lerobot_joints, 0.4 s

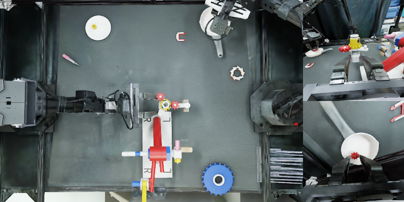R joints -58 19 13 -1 60 -122, 346 -261 40, -1 -5 -100, 42 91 -5, 30. L joints 1 26 44 0 -72 0, 6 -35 104, 0 -100 1, -100 0 0, 28. Camera -21 -3 832, 6 1 -100, 0 -100 -1
{"right_j1.pos": -58.5, "right_j2.pos": 18.6, "right_j3.pos": 12.9, "right_j4.pos": -1.3, "right_j5.pos": 59.8, "right_j6.pos": -121.9, "right_grip.pos": 48, "left_j1.pos": 1.2, "left_j2.pos": 25.8, "left_j3.pos": 44.3, "left_j4.pos": 0.4, "left_j5.pos": -71.9, "left_j6.pos": -0.1, "left_grip.pos": 46}

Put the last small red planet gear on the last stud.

{"right_j1.pos": -58.6, "right_j2.pos": 17.1, "right_j3.pos": 11.1, "right_j4.pos": -1.1, "right_j5.pos": 61.2, "right_j6.pos": -122.1, "right_grip.pos": 41, "left_j1.pos": 1.2, "left_j2.pos": 25.8, "left_j3.pos": 44.3, "left_j4.pos": 0.4, "left_j5.pos": -71.9, "left_j6.pos": -0.1, "left_grip.pos": 0}
